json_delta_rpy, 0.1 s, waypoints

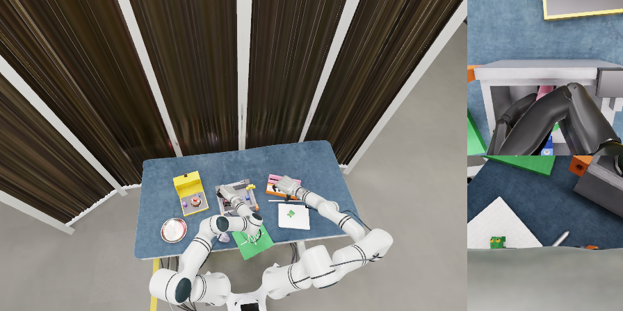R 413 -236 106, -23 29 -93, 79 61 0, 62, tips -22 88 121, -35 138 137, -30 86 77, -42 85 60, -61 80 54. L 437 57 57, -2 13 -99, 99 14 0, 18, tips 9 94 109, 33 113 139, 31 83 84, 45 84 68, 61 80 58. Camera -95 34 1296, 55 -3 -83, -10 -99 -3

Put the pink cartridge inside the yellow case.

{"right": {"position": {"x": -0.2, "y": -0.3, "z": 0.3}, "rotation": {"roll": 0.4, "pitch": 0.1, "yaw": 0.1}, "grip": 0.65, "thumb": {"thumb_x": 0.2, "thumb_y": 0.6, "thumb_z": -0.6}, "index": {"index_x": 0.0, "index_y": -0.9, "index_z": 0.0}, "middle": {"middle_x": 0.0, "middle_y": 0.0, "middle_z": -0.1}}, "left": {"position": {"x": 0.8, "y": 2.2, "z": 36.9}, "rotation": {"roll": -0.2, "pitch": -0.5, "yaw": 0.7}, "grip": 0.00, "thumb": {"thumb_x": 0.1, "thumb_y": -0.1, "thumb_z": 0.3}, "index": {"index_x": 0.0, "index_y": 0.1, "index_z": 0.0}, "little": {"little_x": 0.0, "little_y": 0.0, "little_z": -0.1}}}
